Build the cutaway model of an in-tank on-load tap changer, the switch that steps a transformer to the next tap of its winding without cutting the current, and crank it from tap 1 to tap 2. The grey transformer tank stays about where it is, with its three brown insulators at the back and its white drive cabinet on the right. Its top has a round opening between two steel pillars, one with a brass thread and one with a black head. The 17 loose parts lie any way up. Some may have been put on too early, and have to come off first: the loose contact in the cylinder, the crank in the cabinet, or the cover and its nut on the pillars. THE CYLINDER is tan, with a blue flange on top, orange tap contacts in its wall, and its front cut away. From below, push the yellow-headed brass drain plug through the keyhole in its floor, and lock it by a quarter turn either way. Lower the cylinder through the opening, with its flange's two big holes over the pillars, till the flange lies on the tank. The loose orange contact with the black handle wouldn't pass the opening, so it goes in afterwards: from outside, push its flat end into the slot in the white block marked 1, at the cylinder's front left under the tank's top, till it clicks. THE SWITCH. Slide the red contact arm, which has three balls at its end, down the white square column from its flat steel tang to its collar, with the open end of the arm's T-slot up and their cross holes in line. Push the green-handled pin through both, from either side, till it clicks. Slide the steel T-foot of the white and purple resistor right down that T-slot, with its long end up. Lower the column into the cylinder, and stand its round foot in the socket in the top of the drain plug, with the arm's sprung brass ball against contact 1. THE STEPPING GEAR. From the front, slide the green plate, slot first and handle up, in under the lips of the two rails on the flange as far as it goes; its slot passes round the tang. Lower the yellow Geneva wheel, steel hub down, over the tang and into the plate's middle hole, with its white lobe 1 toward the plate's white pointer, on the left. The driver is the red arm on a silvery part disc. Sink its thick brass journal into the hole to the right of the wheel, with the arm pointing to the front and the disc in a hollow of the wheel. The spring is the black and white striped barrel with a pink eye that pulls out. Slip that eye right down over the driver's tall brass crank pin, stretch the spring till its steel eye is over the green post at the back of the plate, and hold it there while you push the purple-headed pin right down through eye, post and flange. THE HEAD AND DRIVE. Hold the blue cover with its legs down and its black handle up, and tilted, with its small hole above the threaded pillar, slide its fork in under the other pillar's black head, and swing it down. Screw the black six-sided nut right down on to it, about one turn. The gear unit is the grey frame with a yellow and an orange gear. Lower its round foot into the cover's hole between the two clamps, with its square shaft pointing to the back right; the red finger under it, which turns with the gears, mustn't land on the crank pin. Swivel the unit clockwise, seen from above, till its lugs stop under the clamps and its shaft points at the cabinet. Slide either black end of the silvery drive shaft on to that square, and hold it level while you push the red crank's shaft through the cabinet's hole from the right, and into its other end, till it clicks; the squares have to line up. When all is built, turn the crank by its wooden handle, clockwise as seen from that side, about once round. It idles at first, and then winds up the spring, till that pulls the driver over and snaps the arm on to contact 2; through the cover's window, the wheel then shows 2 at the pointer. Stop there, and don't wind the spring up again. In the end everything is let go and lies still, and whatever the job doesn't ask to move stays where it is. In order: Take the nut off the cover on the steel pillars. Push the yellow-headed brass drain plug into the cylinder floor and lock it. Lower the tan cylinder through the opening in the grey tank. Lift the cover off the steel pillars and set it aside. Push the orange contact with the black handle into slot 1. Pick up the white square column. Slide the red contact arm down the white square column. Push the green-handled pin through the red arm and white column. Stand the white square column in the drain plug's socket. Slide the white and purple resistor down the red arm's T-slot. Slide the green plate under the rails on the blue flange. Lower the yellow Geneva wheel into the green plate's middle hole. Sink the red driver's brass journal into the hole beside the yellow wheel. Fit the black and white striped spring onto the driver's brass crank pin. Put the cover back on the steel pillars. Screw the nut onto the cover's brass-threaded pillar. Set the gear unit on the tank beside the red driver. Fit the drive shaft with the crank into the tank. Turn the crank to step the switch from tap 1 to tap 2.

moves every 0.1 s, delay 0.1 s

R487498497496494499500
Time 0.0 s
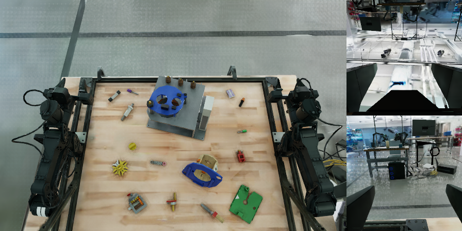C564 R616708390496498600600503504080 L395706387510497599400498510080

R473496495492487498500
R455491486486478496500
R444488479482472494500
R442486469481469491500
R447487463482469490500
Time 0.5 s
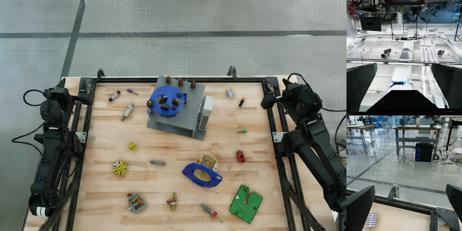C564 R597705383465520591593500536080 L395706387510497599401498510080

R455486456483469488500
R461487451483469487500
R470486446485469485500
R477486444486469484500
R488486443488469482500
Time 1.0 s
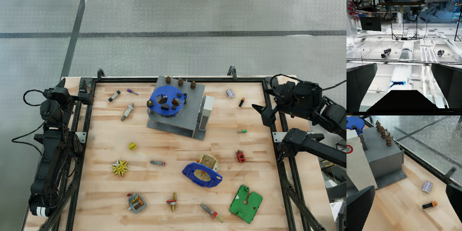C564 R577699358434554552561498580080 L395706387510497599401498510080

R495486442490468481500
R506485444492469480500
R512483446494469480500
R513485458496475484500
R512489470498481487500
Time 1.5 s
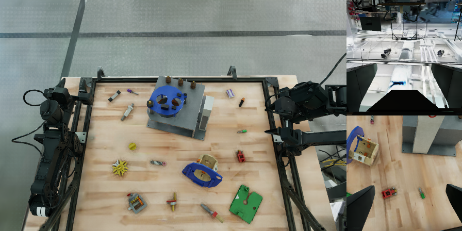C564 R579691331442581507511499599080 L395706387510497599401498510080

R507493486499491494500
R503497495499497498500
hold
hold
hold
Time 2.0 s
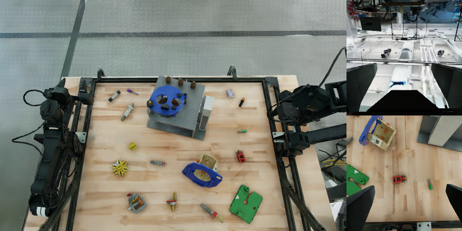C564 R582689326449586499499501600080 L395706387510497599401498510080

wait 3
R488498501
R476497501
R467496501
R465495500500500499500
R463495501
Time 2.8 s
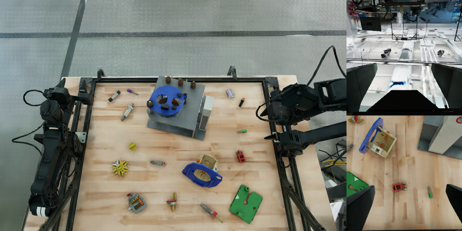C564 R572688326449586498498501600080 L395706387510497599401498510080

R475497500
R475497501
R470495501500500499500
R463494501
R475498501
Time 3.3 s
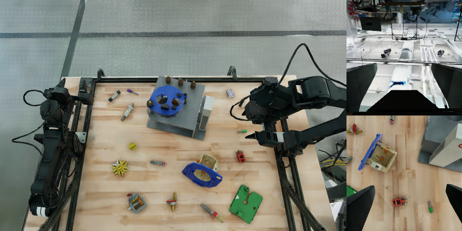C564 R556687326452588498498501600080 L395706387510497599401498510080

R476496501
R474496501
R473496501500501499500
R478497500
R483498500
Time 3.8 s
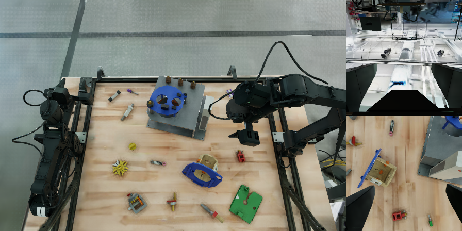C564 R543685326453588499499501600080 L395706387510497599401498510080

R487498501
R489498501
R491498500
R493498499
R494498500
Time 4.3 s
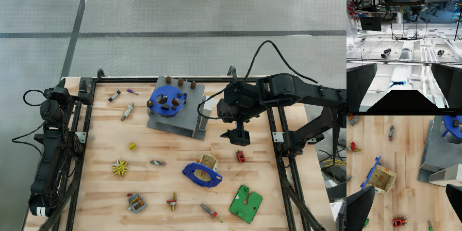C564 R537685326454589499499501600080 L395706387510497599401498510080

R495500500
R495500501
R495499500
R495499500
R497499500
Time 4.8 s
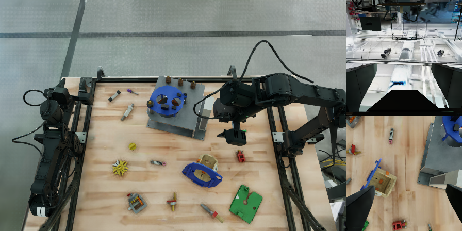C564 R534685326454589499499501600080 L395706387510497599401498510080

hold
hold
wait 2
R487501500500500501500
R475502500500500503500
R456504501500499507500
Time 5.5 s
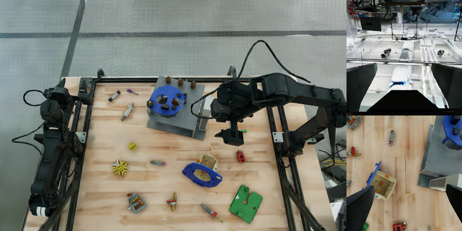C564 R531685326453588499499501600080 L395706387510497599401498510080

R443504501500499509500
R436505501500500510500
R437504500500500510500
R450503500500500508500
R462502500500500506500
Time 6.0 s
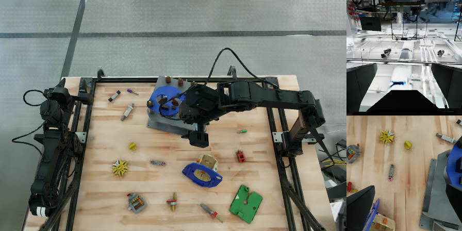C564 R503688326440580499498500600080 L395706387510497599401498510080

R481501501500500503500
R494500500
hold
hold
R499503503499506505500 L505499500498502507460
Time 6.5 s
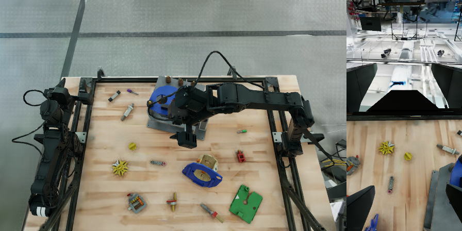C564 R495689326438578499498500600080 L395706387510497599401498510080

R497507505498512509500 L510498499495505514460
R495511510497522515500 L517495499492509524470
R494515512495529519500 L522493498491512531489
R494517513495531522500 L525492498491516534500
R494516514495531522500 L525493497492517534500
